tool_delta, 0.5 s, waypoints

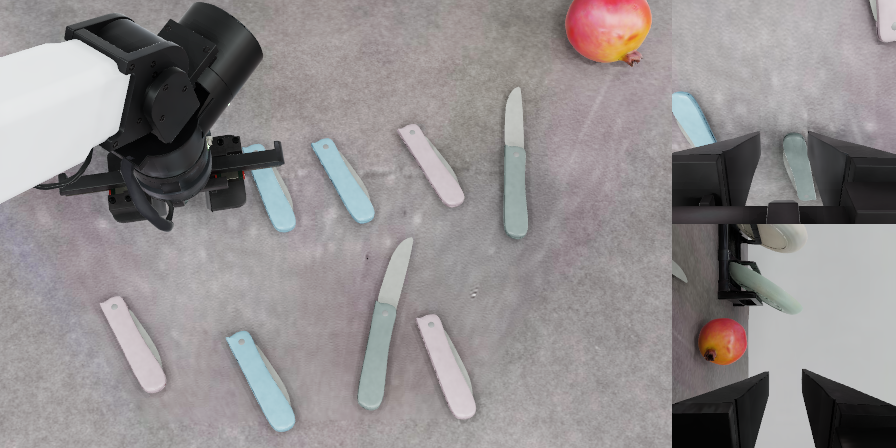R 299 584 346, -34 1 94, 0 -100 1, 24. L -117 692 331, -3 99 15, -99 -1 -17, 35. Camera 723, 2 91 41, 100 -2 0

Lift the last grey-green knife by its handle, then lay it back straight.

R500500500500500500501 L490508503500498497501
